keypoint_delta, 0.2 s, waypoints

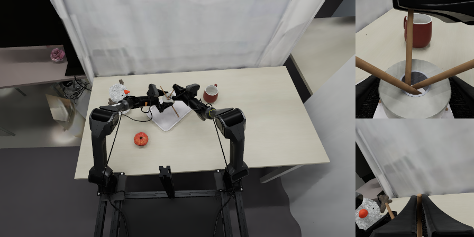R -21 836 652, -65 -1 76, 67 46 58, 4. L -64 911 626, 88 33 34, 37 -2 -93, 74. Camera 1041, -1 88 48, 100 1 0

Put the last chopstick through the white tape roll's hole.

R501505497504499503498495498 L500500500484501539515499462
